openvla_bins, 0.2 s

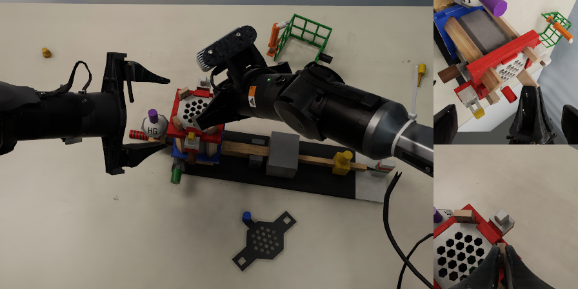R 8 -84 623, -42 -16 89, 80 -53 28, 6. L -88 -46 583, 73 -8 68, 6 -98 -18, 89. Camera 705, 1 -44 -90

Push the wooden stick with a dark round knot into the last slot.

127 129 128 129 129 127 0 128 128 128 128 128 128 230
